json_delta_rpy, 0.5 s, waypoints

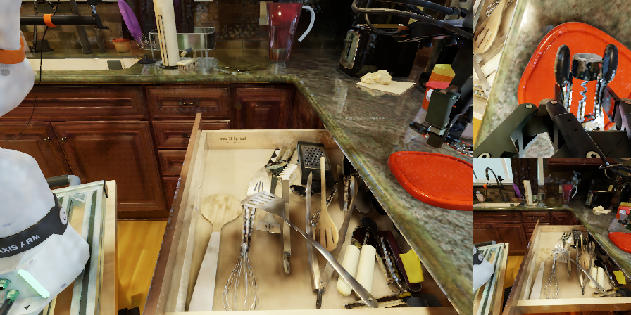R 694 -169 80, 0 1 -100, 100 1 0, 45. Camera 217 -395 289, 31 78 -54, 93 -37 0

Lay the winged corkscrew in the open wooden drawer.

{"arm": {"position": {"x": -97.5, "y": 155.4, "z": -0.3}, "rotation": {"roll": 0.0, "pitch": 0.1, "yaw": -9.9}, "grip": 0.05}}
